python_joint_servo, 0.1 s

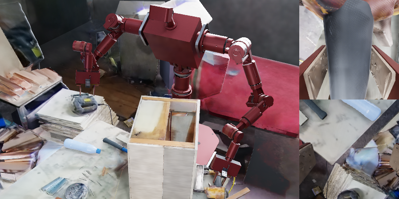R joints 157 -59 -86 -116 40 132 -24, 331 -416 309, 25 2 -97, 61 -78 15, 74. L joints 48 61 -55 -78 -27 45 -47, 378 466 31, 41 -15 -90, 29 -91 29, 40. Camera 1680 739 1450, -73 -39 -56, -47 88 0
right.servo_j([2.740, -1.034, -1.509, -2.033, 0.701, 2.299, -0.416])
right.gripper.move(0.074)
left.servo_j([0.831, 1.068, -0.964, -1.361, -0.476, 0.778, -0.813])
left.gripper.move(0.040)

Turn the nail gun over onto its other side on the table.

right.servo_j([2.733, -1.037, -1.512, -2.038, 0.698, 2.297, -0.411])
left.servo_j([0.832, 1.077, -0.960, -1.348, -0.472, 0.771, -0.816])
left.gripper.move(0.055)
